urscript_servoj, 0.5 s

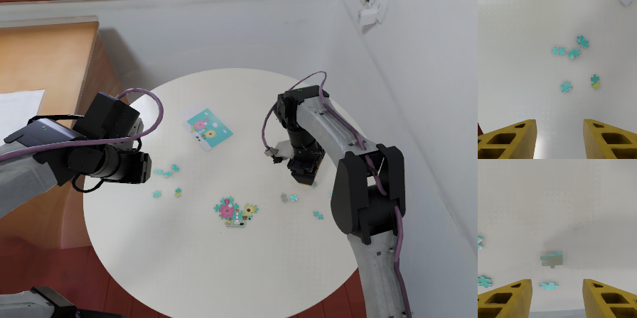R joints 23 143 128 -87 16 -45, 416 -186 40, -8 -34 -94, 94 -34 4, 38. L joints -22 77 66 -54 -12 -22, 301 223 167, 46 3 -89, 5 -100 -1, 33. Camera -14 -44 704, 56 7 -82, 12 -99 0
servoj([0.4014, 2.4971, 2.2335, -1.5255, 0.2832, -0.7875]) # right
rq_move(153) # right
servoj([-0.3840, 1.3484, 1.1479, -0.9366, -0.2013, -0.3888]) # left
rq_move(166) # left

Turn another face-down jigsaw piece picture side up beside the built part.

servoj([0.4021, 2.5083, 2.2430, -1.5484, 0.3092, -0.7698]) # right
rq_move(165) # left
